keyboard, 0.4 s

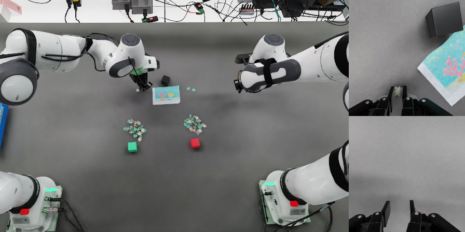R 358 940 549, 0 100 0, 99 0 16, 35. L -150 1001 593, 1 100 -1, 80 -2 -60, 17. Camera 1024, 2 92 40, 100 -2 0

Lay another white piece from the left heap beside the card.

L> f3 x1
